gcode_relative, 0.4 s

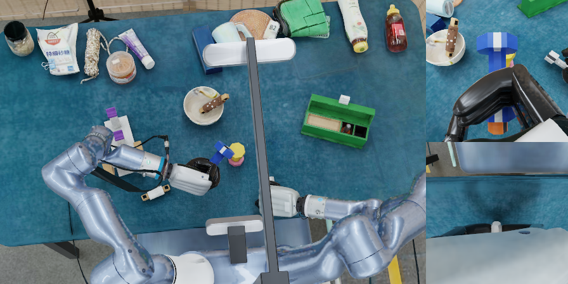R 230 -124 19, 32 0 -95, 0 100 1, 13, tips -5 99 110, -22 108 140, -25 79 89, -39 79 74, -58 82 68. L 305 36 126, 56 -51 -65, -73 -68 -10, 24, tips 3 97 119, 24 117 143, 24 77 86, 39 75 74, 56 75 66. Camera -133 70 1474, 35 -3 -94, -8 -100 0

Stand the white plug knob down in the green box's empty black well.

T1 G91 G1 X26.2 Y-41.5 Z41.9 A18.5 B6.8 C-15.3 S0.0
T2 G91 G1 X0.0 Y0.0 Z0.0 A0.0 B0.0 C0.0 S0.0
